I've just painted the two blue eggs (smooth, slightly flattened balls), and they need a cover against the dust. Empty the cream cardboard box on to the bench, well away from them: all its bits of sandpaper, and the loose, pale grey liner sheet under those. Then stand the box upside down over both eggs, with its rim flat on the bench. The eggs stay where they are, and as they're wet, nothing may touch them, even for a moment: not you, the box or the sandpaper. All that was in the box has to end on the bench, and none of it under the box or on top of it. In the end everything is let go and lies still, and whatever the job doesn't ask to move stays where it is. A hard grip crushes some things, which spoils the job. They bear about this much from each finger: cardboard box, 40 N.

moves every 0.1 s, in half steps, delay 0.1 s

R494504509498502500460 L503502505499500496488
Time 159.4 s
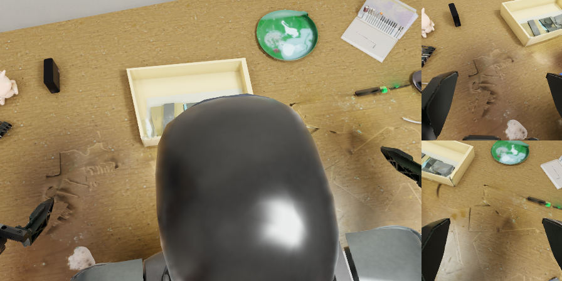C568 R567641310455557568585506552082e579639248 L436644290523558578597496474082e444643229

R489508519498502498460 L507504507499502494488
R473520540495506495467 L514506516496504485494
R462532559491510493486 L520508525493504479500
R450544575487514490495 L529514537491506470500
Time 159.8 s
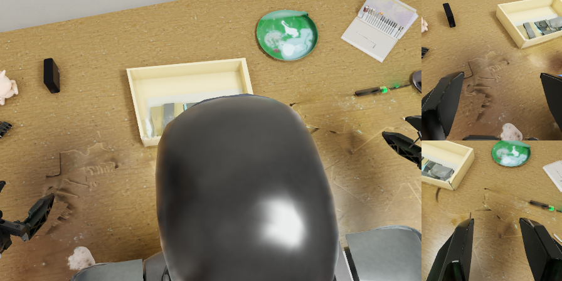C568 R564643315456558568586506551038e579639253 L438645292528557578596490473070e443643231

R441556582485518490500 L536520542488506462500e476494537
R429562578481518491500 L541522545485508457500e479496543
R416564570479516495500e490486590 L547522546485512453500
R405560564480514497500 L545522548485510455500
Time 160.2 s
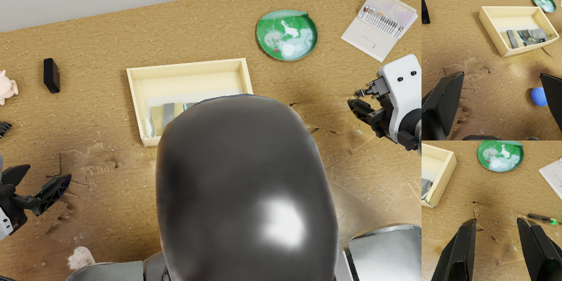C568 R555651332469565570592502540035e578640269 L443647300543553573590467471070e439643238

R399564561482514497500 L545522546485510455500
R406568554485516494500 L549518546487512453500
R409568552485518490500e426516555 L547518548487512453500
R411562549492520489500e432508544 L545520548487510455500
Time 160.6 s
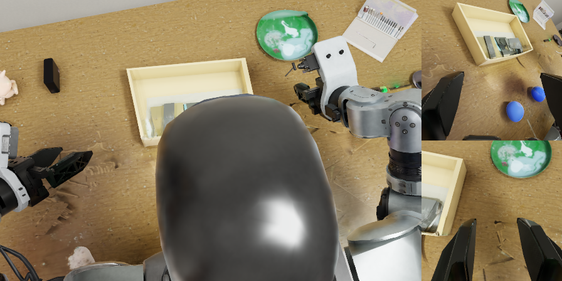C568 R537662343475571565595505531035e566644284 L451651309560544566576442470070e438644247

R412558545493522491500 L543520547486510457500
R416548533497518493500 L536516540489508464500e501500535
R433536530501516494500 L529514533491508470500e496494524
R456520521503510494500 L523504524496506477500
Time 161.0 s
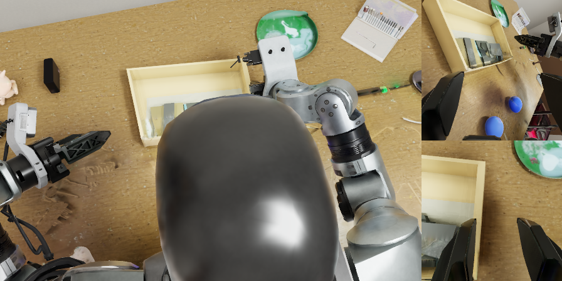C568 R521674349485577562598503519035e554646290 L458655316573533560557422473070e439645255

R469506517505506497500 L515498521500504486500
R482494513506502499500 L508494511501502494500
R486488512506498499500 L505492505
R488482510506498499500 L504490503e494494497
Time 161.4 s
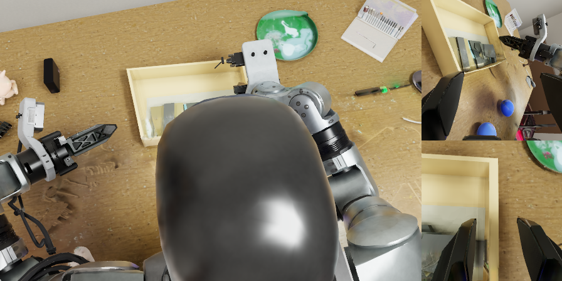C568 R517678350490578562599501515035e549647290 L460656319576529558550417475070e439645257

R489482508506498501500 L504490503
R489482508506498501500 L501490504
R491482509506496501500 L501488504
R491486507506498501500 L499490504
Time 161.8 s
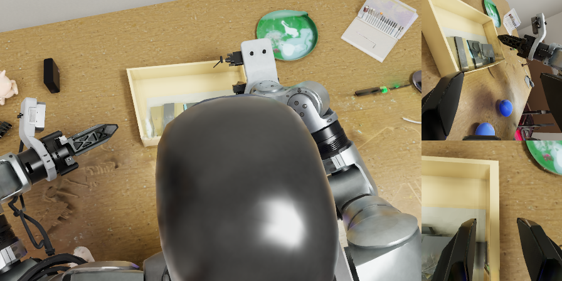C568 R517677351490577563599501515035e549647291 L460656319577528558549417475070e438645257

R493490503 L500492502
R495494503 L500496502
R498496502
hold
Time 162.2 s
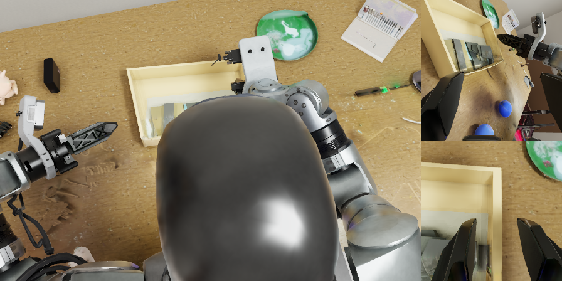C568 R516676352490576564599501515035e548646291 L460655319577527558549417473070e438644257

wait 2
R500506502
R499512504
R500526510
R502538514
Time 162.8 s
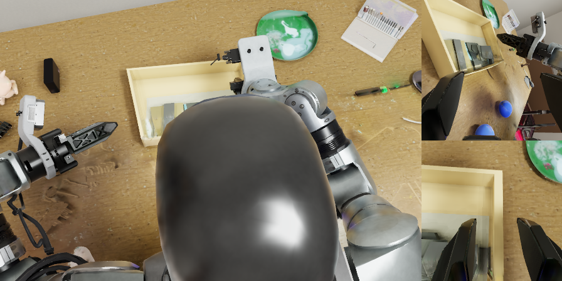C568 R516677352489575565599501515035e548646291 L460655319577527558550417473070e438644257

R505544517
R503544517500502500500
R506534515
R504526511
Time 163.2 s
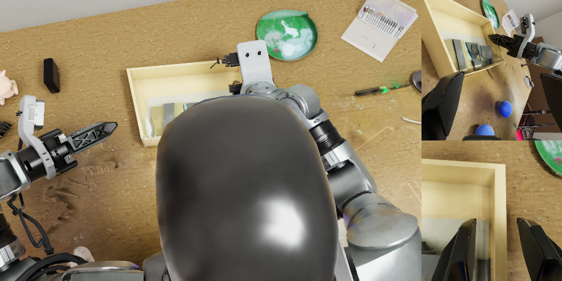C568 R516683355490576565599501515035e548646291 L460655319577527558550417473070e438644257

R503514507
R504508503
hold
hold
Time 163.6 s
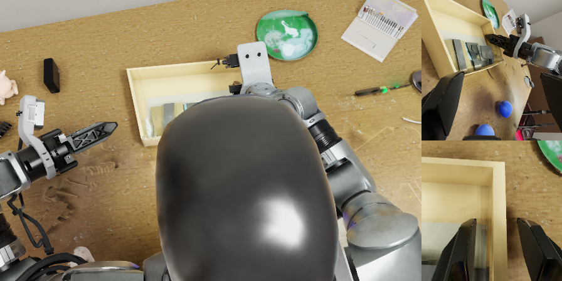C568 R516686356490575565599501515035e548646292 L460655319577527558550417473070e438644257

hold
hold
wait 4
R500500500500502500492
R500500500500502500492
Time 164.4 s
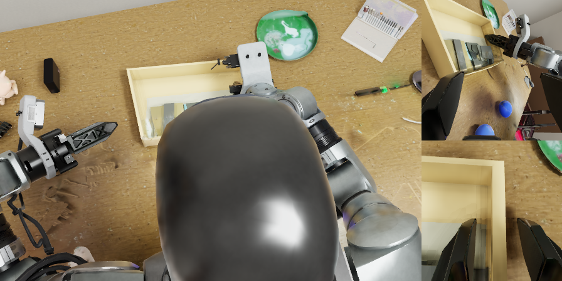C568 R516686356490576565599501514033e548646292 L460655319577527558550417473070e438644257

R500500500500500500484
R502500500500500500484
R500500500500500500486
R500500500500500500490
